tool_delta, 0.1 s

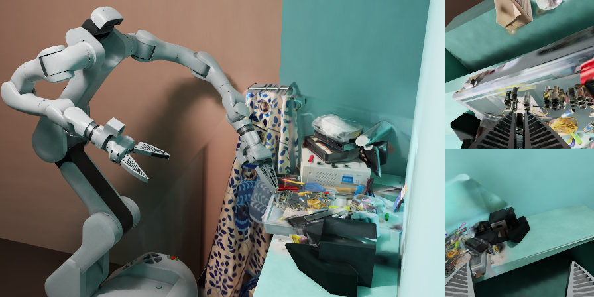R -219 615 1504, 87 38 -31, -43 28 -86, 119. L 200 795 1742, 42 71 -56, 71 12 69, 9. Camera 916, 0 34 94, 100 0 0

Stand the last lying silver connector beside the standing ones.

L511504503499500506496
